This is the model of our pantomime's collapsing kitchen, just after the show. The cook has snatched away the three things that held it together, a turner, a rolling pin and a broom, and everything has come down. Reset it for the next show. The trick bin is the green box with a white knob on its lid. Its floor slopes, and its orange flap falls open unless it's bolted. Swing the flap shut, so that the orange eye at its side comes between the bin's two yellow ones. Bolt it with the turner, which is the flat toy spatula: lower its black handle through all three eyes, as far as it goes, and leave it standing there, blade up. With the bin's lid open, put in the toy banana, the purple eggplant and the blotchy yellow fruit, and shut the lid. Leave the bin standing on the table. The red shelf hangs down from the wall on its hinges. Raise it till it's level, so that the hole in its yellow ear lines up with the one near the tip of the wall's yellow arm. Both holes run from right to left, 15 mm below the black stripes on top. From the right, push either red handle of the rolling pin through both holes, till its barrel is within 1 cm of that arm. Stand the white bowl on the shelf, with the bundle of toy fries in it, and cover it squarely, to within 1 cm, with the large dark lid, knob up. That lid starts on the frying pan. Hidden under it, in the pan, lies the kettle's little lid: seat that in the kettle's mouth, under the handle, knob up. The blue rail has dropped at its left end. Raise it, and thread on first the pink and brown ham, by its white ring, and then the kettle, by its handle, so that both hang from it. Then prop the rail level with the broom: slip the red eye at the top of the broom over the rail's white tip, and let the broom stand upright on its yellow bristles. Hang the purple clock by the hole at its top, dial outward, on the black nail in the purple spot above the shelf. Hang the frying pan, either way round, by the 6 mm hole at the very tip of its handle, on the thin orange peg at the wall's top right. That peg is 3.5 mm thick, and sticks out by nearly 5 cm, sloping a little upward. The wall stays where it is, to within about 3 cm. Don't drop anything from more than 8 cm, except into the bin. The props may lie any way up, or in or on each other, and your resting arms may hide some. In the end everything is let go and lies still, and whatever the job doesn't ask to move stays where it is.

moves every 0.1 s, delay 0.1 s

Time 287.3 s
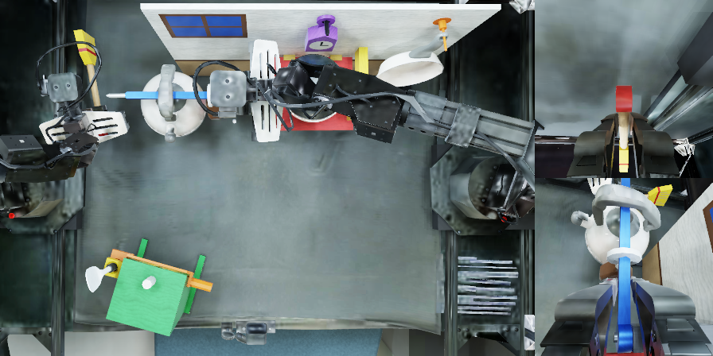C588 R486671288434574511503518402013 L417705291489581558401498484011

L503469498501507506490
L505475497501510508490
L505477497501513512490
L506475497502516514490
L506475497502516514490
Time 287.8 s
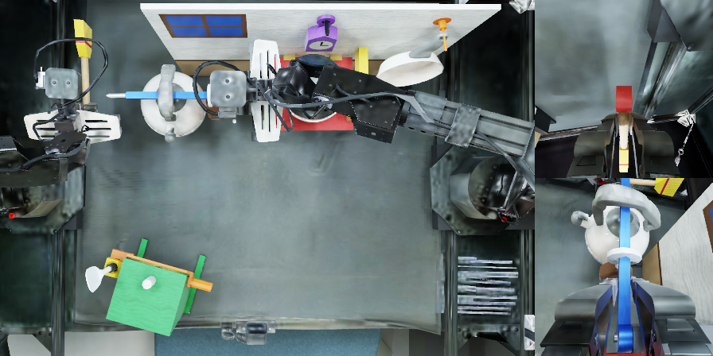C588 R486671288434574511503518402013 L417692290485577561402479501011

L506478497502516515490
L507479497502516515490
L507481497502516515490
L507483497501516515490
L507485498501516516490
